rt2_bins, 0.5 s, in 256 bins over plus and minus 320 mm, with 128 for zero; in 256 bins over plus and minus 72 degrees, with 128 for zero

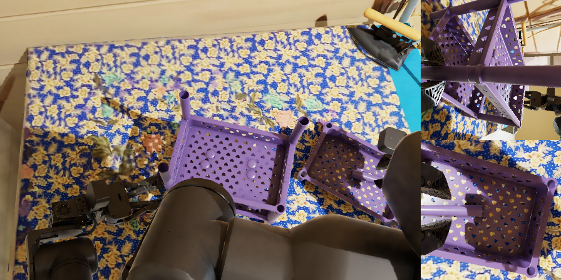R 346 -165 56, 1 22 -98, 100 -4 0, 31. L 170 323 108, 52 -78 -34, -83 -56 0, 18. Camera -23 197 1030, 34 7 -94, 24 -97 1

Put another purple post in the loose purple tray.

0 113 186 149 185 132 136 169 128 128 128 128 128 128 255
